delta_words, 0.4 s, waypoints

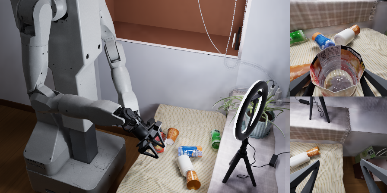R 63 996 1034, 72 59 -38, -36 -15 -92, 89. L 82 1249 1379, 74 26 -62, -64 2 -77, 81. Base. Camera 1323, 0 56 83, 100 0 0

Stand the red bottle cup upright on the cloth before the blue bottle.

R right 0 open 1 L down 6 near 2 tipaway 0 close 5 B500500500
